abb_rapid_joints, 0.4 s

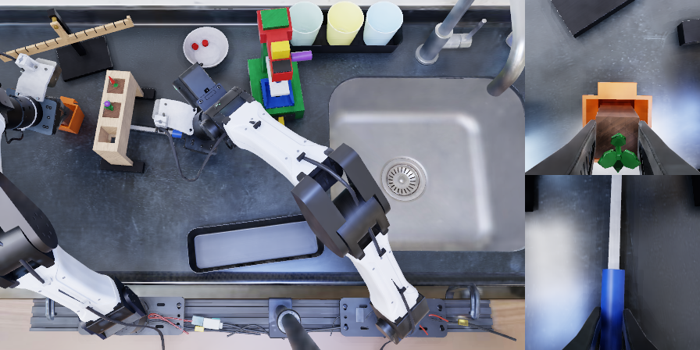R joints 44 131 102 -36 -14 -36, 361 153 24, 10 45 -89, 99 -15 4, 16. L joints 30 110 80 -42 18 43, 396 417 66, 39 -12 -91, -26 -96 2, 31. Camera 60 0 885, 24 0 -97, 1 -100 0
T_ROB_R: MoveAbsJ [43.5,130.7,101.9,-36.1,-14.0,-36.0], vmax, fine, tool0;
T_ROB_R: g_MoveTo 15.8;
T_ROB_L: MoveAbsJ [30.5,109.9,80.5,-42.2,18.4,43.3], vmax, fine, tool0;
T_ROB_L: g_MoveTo 30.6;

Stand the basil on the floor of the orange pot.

T_ROB_R: g_MoveTo 0.0;
T_ROB_L: MoveAbsJ [30.5,110.6,79.8,-40.9,18.5,42.8], vmax, fine, tool0;
T_ROB_L: g_MoveTo 29.5;
